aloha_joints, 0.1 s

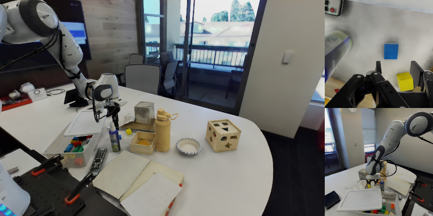R joints 29 48 -15 -108 23 154 41, 593 149 94, -1 1 -100, 69 73 0, 49. Camera -8 -532 643, 78 45 -44, 49 -87 -1
[0.513, 0.843, -0.254, -1.881, 0.402, 2.686, 0.713, 0.56]

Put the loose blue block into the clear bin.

[0.515, 0.865, -0.253, -1.860, 0.400, 2.687, 0.721, 0.55]
